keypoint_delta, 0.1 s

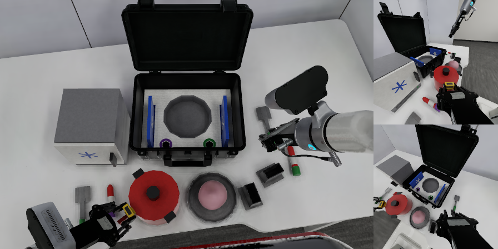R 174 630 266, -24 90 36, 84 0 55, 21. L -136 733 122, 65 57 51, 61 0 -79, 29. Camera 827, 0 91 42, 100 0 0

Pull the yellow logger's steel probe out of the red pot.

R500500500496500498504500502 L501500501482500524517500478
